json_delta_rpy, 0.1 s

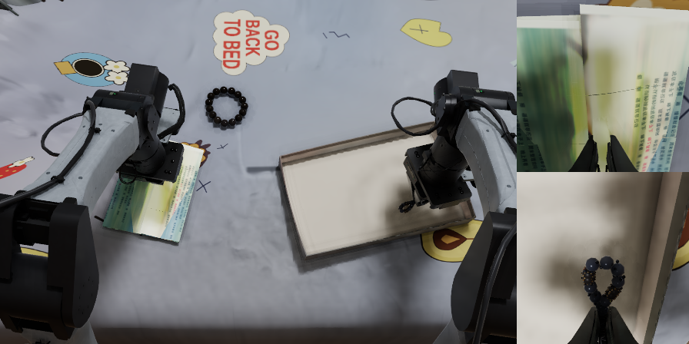R 319 -275 91, -8 1 -100, -96 -26 7, 7. L 373 172 65, 10 -2 -100, -19 -98 0, 8. Camera -1 2 873, 43 -1 -91, 0 -100 0

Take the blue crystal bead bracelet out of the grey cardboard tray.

{"right": {"grip": 0.00}, "left": {"grip": 0.00}}
